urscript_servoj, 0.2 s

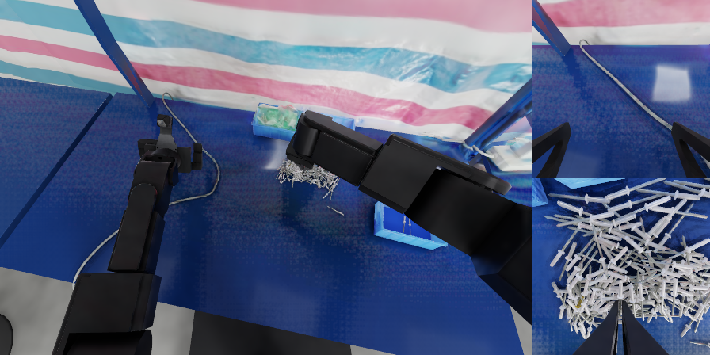R joints -44 10 66 -67 -68 -72 64, 579 -90 25, 2 0 -100, -41 -91 -1, 3. L joints 7 -7 -1 86 0 -1 -34, 616 252 77, 85 5 -52, -1 -99 -13, 99. Torso joints 40. Base. Camera 221 23 584, 50 -1 -86, -1 -100 1
servoj([-0.7722, 0.1811, 1.1497, -1.1696, -1.1827, -1.2623, 1.1221]) # right
rq_move(246) # right
servoj([0.1154, -0.1307, -0.0166, 1.5089, 0.0067, -0.0116, -0.5997]) # left
rq_move(2) # left
set_torso([0.040])
set_base([0.000, 0.000, 0.0000])

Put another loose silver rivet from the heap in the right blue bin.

servoj([-0.7807, 0.1870, 1.1608, -1.1795, -1.1899, -1.2820, 1.1467]) # right
rq_move(255) # right
set_base([0.000, 0.000, 0.0002])
